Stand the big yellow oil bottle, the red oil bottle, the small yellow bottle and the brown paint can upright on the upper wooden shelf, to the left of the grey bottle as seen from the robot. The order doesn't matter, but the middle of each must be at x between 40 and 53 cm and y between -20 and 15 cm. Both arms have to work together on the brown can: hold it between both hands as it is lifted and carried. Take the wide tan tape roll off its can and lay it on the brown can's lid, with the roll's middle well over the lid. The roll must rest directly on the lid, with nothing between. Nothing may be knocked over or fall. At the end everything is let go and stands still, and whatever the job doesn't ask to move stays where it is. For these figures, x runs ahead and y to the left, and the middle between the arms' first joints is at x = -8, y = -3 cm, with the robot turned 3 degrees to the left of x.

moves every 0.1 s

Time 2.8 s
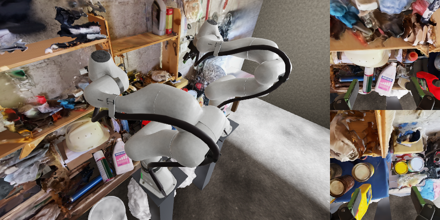C541 R544649559469589533573500568086e634604441 L410644435464586536571500570086e529604339

R499503497499495500500
R498506494498490501500
R496511489497482501500
R493515483495475502500
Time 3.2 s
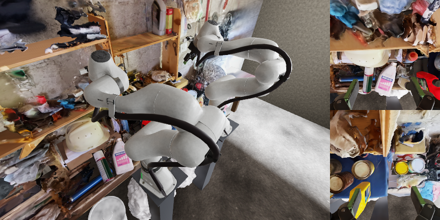C541 R544651559466590529566501575086e636604443 L410644435464586536571500570086e529604339

R490518477494468504500
R489519474494465505500
R489519471494463507500
R490518470494462508500
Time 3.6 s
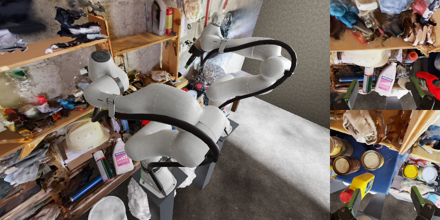C541 R543658553457590511538507592086e644605451 L410644435464586536571500570086e529604339

R491517469495462509491
R492515468495462510491
R493513468496463512491
R494512468497463513500
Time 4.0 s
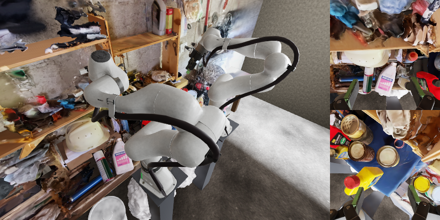C541 R542665546451587489500513599077e652607462 L410644435464586536571500570086e529604339

R495510468497463514500
R496508469498463515500
R497507470499464516500
R499506472500464516500
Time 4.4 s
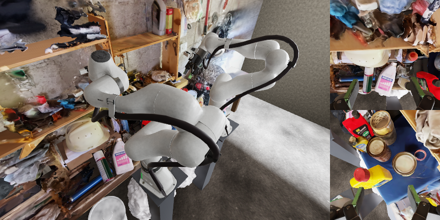C541 R541671538448579467463514592077e657610472 L410644435464586536571500570086e529604339

R501505474500465517500
R503506476501465517500
R504506478502466519500
R505506479502466520500
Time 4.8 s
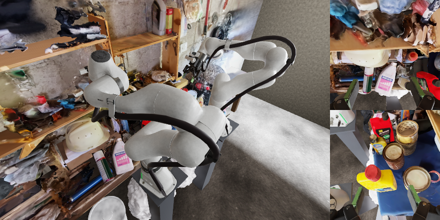C541 R542676531451571449432506573077e661614482 L410644435464586536571500570086e529604339

R505505481502469519500
R505504483502471519500
R503501486502477516500
R503499490502482513500
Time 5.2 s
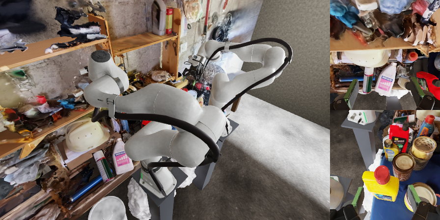C541 R543679526455563437415493553077e664619491 L410644435464586536571500570086e529604339

R502497494502488509500
R501495497502493506500
R501495499502496504500
R501495500502497503500
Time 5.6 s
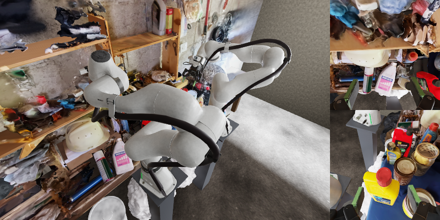C541 R544679525456561434413489548077e665621493 L410644435464586536571500570086e529604339

R501495500502498502500
R501495500502498502500
R500495499501498502500
R500495499
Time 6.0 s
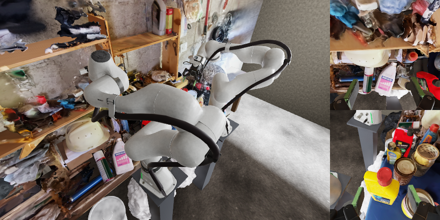C541 R544678525456562434412486546077e666623494 L410644435464586536571500570086e529604339

R499497499
hold
hold
hold
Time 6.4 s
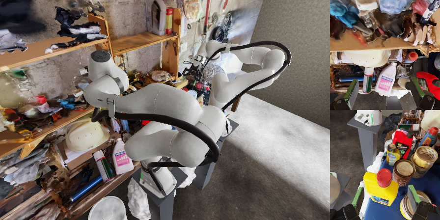C541 R544678525456561434412485545077e667625494 L410644435464586536571500570086e529604339

hold
hold
R498506496
R496511491
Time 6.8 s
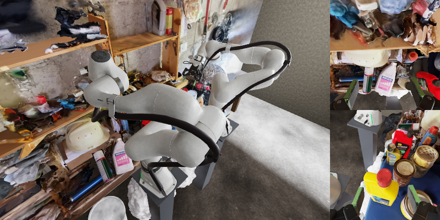C541 R544678525456561434412486545077e667625494 L410644435464586536571500570086e529604339

R491520483
R487527477
R483531475
R483531476
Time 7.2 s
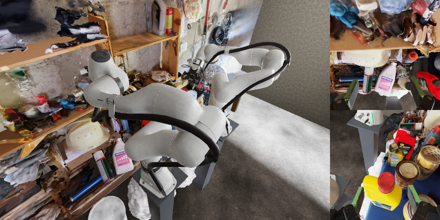C541 R541684520457561433411486544077e667625495 L410644435464586536571500570086e529604339

R486526481
R489522486
R492517492501502499460
R495514495501502499460
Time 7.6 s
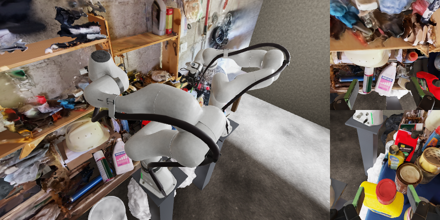C541 R538688515456560433412486544067e667626496 L410644435464586536571500570086e529604339

R496512497501502499460
R497512497501502498460
R498511498501502498475e497493499
R498510498501502498478e498494498
